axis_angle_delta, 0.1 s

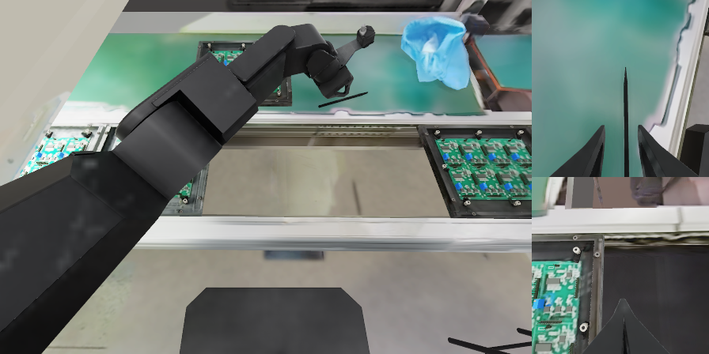R 517 -633 27, 65 -1 -76, -2 -100 -1, 0. L 695 -157 44, 28 -60 -75, -94 -34 -8, 31. Base. Camera 220 24 431, 50 0 -86, 0 -100 0

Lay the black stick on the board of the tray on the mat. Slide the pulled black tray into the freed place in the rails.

right position: 0.1 0.0 0.2; rotation: -0.55 -0.83 0.07 0.2
left position: -0.1 -0.1 0.0; gripper: 3.2
base: 0.0 0.0 0.0
